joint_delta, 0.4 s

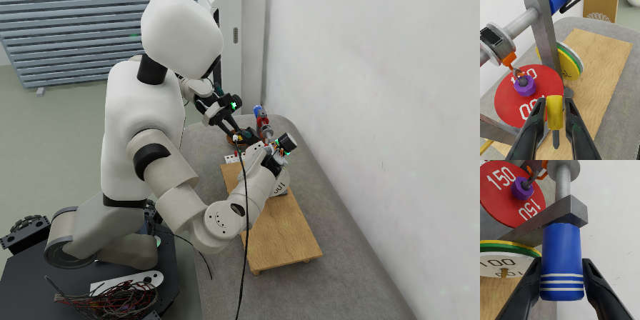R joints -55 -59 48 -20 19 34 13, 305 -93 260, 47 74 -49, 75 -4 65, 31. L joints -46 53 -58 -40 -46 11 33, 234 39 241, 49 -73 -47, -86 -50 -11, 12. Camera 41 -712 827, 19 73 -66, 97 -25 0

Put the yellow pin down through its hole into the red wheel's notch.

R500500500500500500500469 L609318632581676552326488
